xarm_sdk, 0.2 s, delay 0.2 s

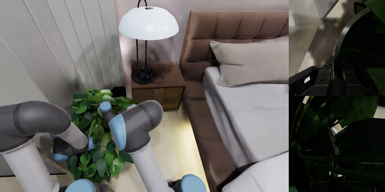R 479 245 192, 4 14 -99, 41 -90 -11, 13. L 381 461 190, 27 2 -96, 41 -91 10, 13. Camera -105 -23 1187, 68 -3 -73, -4 -100 0
right.set_servo_cartesian([479.2, 245.0, 192.3, -173.6, -5.3, 23.9])
right.set_gripper_position(133)
left.set_servo_cartesian([380.5, 460.7, 190.1, 174.1, -14.8, 26.0])
left.set_gripper_position(130)

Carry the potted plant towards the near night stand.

right.set_servo_cartesian([478.1, 242.7, 195.9, -173.6, -5.3, 23.9])
right.set_gripper_position(119)
left.set_servo_cartesian([379.9, 460.5, 189.7, 174.1, -14.8, 26.0])
left.set_gripper_position(154)
